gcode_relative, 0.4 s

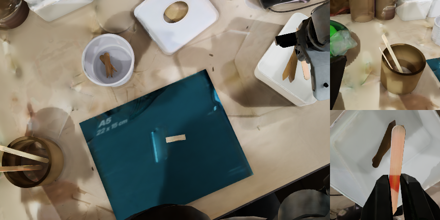R 224 -288 112, -1 0 -100, 23 97 0, 8. L 156 293 182, 92 -31 -25, -31 -95 3, 82. Camera 139 -50 856, 13 2 -99, -41 -91 -7

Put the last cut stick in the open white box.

T1 G91 G1 X-3.0 Y-4.1 Z-45.7 A0.3 B0.1 C-0.4 S0.0
